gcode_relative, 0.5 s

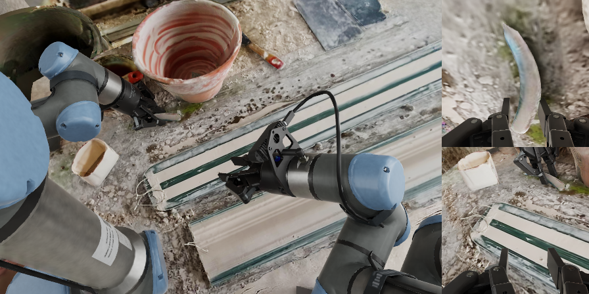R 271 19 144, 21 72 -66, 86 -45 -22, 42. L 444 233 18, 10 -43 -90, 98 22 0, 32. Camera 74 -18 767, 37 9 -93, 10 -99 -6

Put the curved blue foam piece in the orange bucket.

T1 G91 G1 X0.0 Y0.0 Z0.0 A0.0 B0.0 C0.0 S42.1
T2 G91 G1 X-0.8 Y0.2 Z11.7 A0.1 B-0.2 C0.0 S0.2
